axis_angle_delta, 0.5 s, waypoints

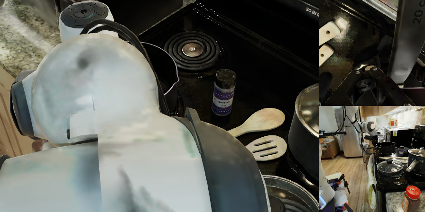R 582 295 75, 16 2 -99, -9 100 0, 49. Camera 28 8 832, 64 21 -74, 32 -95 0

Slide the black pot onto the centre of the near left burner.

position: 0.4 0.2 0.6; rotation: 0.43 -0.90 -0.01 0.7; gripper: 5.6
